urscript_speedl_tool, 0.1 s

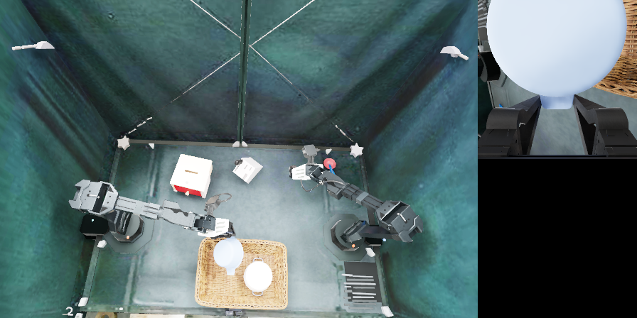R 280 1234 541, -36 77 53, -93 -26 -27, 48. L -5 1175 238, 66 75 -6, -75 66 5, 36. Camera 1317, 2 90 43, 100 -2 0

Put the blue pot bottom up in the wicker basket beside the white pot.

speedl(in_tool([0.004, -0.118, 0.000, 0.29, 0.23, -0.08]), a=5) # right
rq_move(31) # right
speedl(in_tool([0.037, 0.022, 0.018, -0.42, 0.07, -0.10]), a=5) # left
rq_move(255) # left
